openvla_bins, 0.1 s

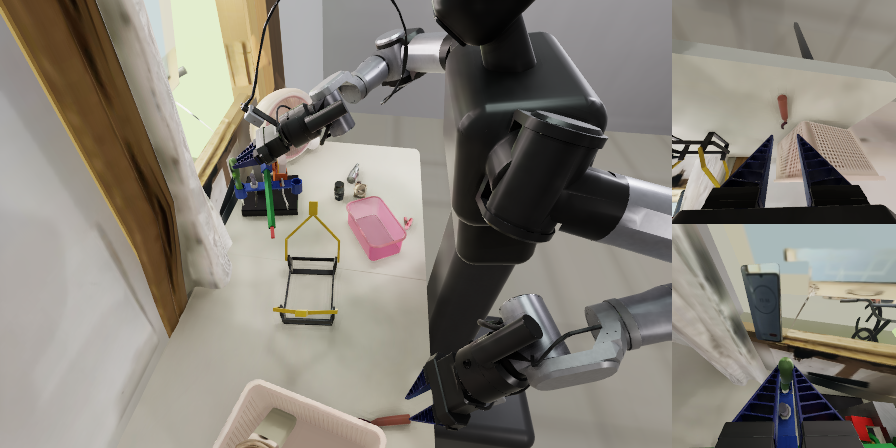R -258 -156 982, -90 40 17, -17 -68 71, 19. L 143 341 712, -48 63 61, 6 72 -70, 36. Camera 828, 1 -70 -71

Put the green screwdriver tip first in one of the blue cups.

128 129 129 128 128 128 0 128 128 128 128 128 128 92
